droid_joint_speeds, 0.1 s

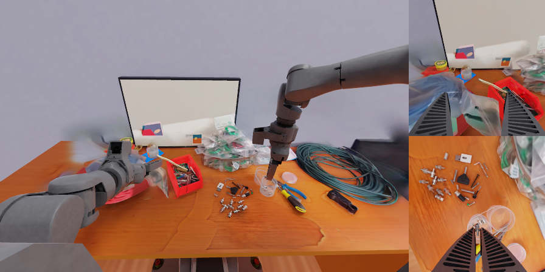R joints 27 -46 -124 -99 52 -60 46, 257 -249 96, 0 0 -100, 94 -35 0, 11. L joints 104 1 -5 -160 -3 79 -3, 252 247 171, 88 -1 -48, 0 -100 1, 119. Base. Camera -240 24 575, 86 -1 -50, -1 -100 1

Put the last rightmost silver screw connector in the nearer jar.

[0.00, -0.02, -0.01, 0.02, -0.02, 0.02, 0.01, 0.95, 0.00, 0.00, 0.00, 0.00, 0.00, 0.00, 0.00, 0.01, 0.000, 0.000, 0.00]
